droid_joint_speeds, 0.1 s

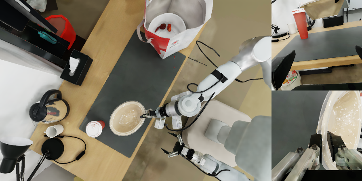R joints 39 68 -69 91 30 -33 -29, 601 139 190, 50 52 -69, 70 22 68, 9. L joints 103 -86 -31 -131 0 0 -1, 412 215 98, 100 -3 -5, -4 -100 -8, 98. Camera 673 62 1063, 3 -5 -100, -90 -44 0

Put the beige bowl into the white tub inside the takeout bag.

[0.32, -0.34, 0.07, 0.09, 0.15, -0.14, -0.35, 1.00, 0.00, 0.00, 0.00, 0.00, 0.00, 0.00, 0.00, 0.00]
